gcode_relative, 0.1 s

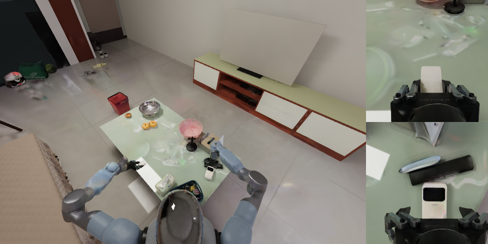R 575 -246 104, 0 0 -100, -35 -94 0, 96. L 586 362 107, 51 -49 -70, -70 -72 -1, 40. Camera -74 -6 1340, 69 1 -72, 2 -100 1

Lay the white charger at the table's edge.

T2 G91 G1 X-0.5 Y0.9 Z-20.7 A0.0 B0.0 C0.0 S0.0
